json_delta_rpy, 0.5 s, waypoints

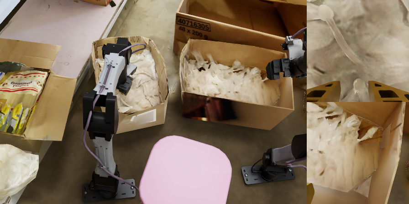R 270 -356 308, 48 -1 -88, 1 -100 2, 94. L 361 240 148, 6 10 -99, -52 -84 -11, 27. Camera -310 177 1145, 51 -6 -86, -11 -99 0

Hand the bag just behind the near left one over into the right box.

{"left": {"position": {"x": -6.9, "y": 2.7, "z": -18.1}, "rotation": {"roll": 0.1, "pitch": 1.3, "yaw": 0.2}, "grip": 0.28}}
